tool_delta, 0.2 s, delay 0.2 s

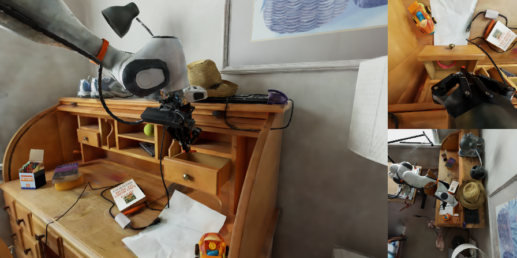R -25 192 621, 14 94 32, -85 -5 52, 8. Camera 464, 0 20 98, 100 0 0

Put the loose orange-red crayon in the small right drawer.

R503498512500500500492
